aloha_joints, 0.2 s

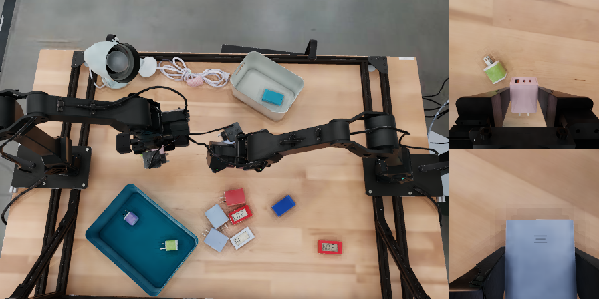R joints 3 122 82 -37 24 60, 63 -18 26, 41 22 -88, 47 -88 0, 45. L joints 10 92 59 -57 0 92, 44 194 73, 0 0 -100, 14 -99 0, 36. Camera -229 -3 999, 28 1 -96, 2 -100 -1
[0.183, 1.602, 1.033, -0.995, 0.006, 1.597, 0.45, 0.046, 2.129, 1.434, -0.641, 0.424, 1.049, 0.56]

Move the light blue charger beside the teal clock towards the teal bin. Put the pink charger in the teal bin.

[0.067, 1.556, 1.067, -1.066, 0.008, 1.508, 0.00, 0.037, 2.115, 1.477, -0.678, 0.402, 0.977, 0.00]
